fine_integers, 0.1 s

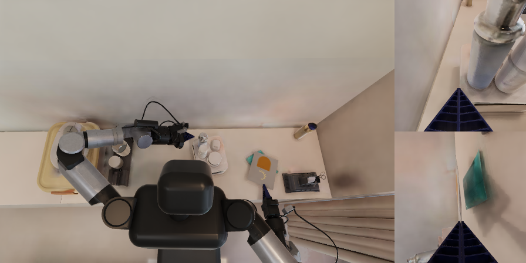R 128 -402 67, 97 0 -24, -24 0 -97, 3. L 360 -38 144, 18 -83 -53, -98 -21 0, 0. Camera 3 -49 1171, 35 -1 -94, 1 -100 1
12752,-40196,6692,-13850,13845,-10901,257,36001,-3790,14381,18018,-14587,9990,0

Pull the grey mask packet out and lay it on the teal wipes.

13424,-40404,6595,-13834,13851,-10914,0,36010,-3802,14403,18015,-14583,9997,0
